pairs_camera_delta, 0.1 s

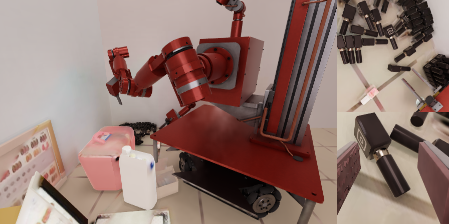R -54 138 1237, -74 63 22, -29 -60 74, 40. L -273 -91 1040, 4 63 77, 46 -70 55, 94. Camera 611, 0 -94 -34

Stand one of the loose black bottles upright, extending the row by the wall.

R: position x=+1 y=+0 z=+3 rotation rx=+0.2 ry=+0.2 rz=+0.2 grip=-1
